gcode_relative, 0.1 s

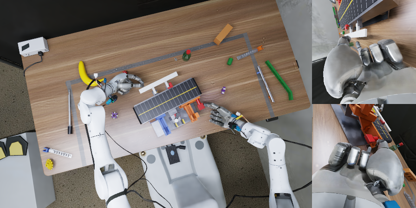R 438 -182 70, 58 81 6, 2 -9 100, 29, tips -62 -145 230, -60 -182 229, -28 -145 132, -7 -147 129, 13 -153 122. L 620 100 123, -52 -80 -30, 56 -5 -83, 23, tips -66 150 217, -66 182 218, -33 152 123, -12 154 120, 8 159 113. Camera 404 98 1133, 10 -3 -99, -28 -96 0

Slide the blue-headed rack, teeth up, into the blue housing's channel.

T1 G91 G1 X0.0 Y0.0 Z0.0 A0.0 B0.0 C0.0 S31.5
T2 G91 G1 X-2.4 Y12.9 Z-0.6 A1.3 B-1.2 C-1.0 S25.9
